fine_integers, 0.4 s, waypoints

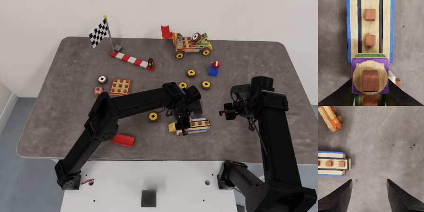R 233 -333 174, 42 5 -91, 14 -99 1, 43. L 240 -145 59, 3 -24 -97, -99 -11 -1, 31. Camera -142 -32 836, 52 -1 -86, 0 -100 1
23300,-33341,17364,-30363,-2160,-6679,4257,24017,-14451,5860,22136,-19800,2818,3124

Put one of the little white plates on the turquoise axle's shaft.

23287,-33319,17368,-30370,-2174,-6687,4298,24038,-14423,5373,22254,-19754,2746,0
